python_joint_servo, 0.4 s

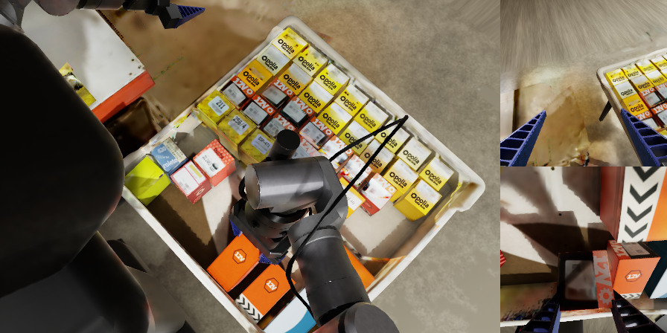R joints -52 -31 72 -82 -67 79 -32, 223 -104 94, -25 -1 -97, 5 -100 0, 56. L joints 3 23 15 -108 47 50 118, 443 321 245, 80 -21 -56, -26 -97 -1, 103. Camera 147 -193 1104, 17 20 -96, 75 -66 0
right.servo_j([-0.912, -0.538, 1.255, -1.435, -1.164, 1.379, -0.551])
right.gripper.move(0.056)
left.servo_j([0.049, 0.395, 0.259, -1.892, 0.815, 0.879, 2.051])
left.gripper.move(0.103)

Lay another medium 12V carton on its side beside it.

right.servo_j([-0.916, -0.440, 1.260, -1.196, -1.165, 1.312, -0.679])
right.gripper.move(0.015)
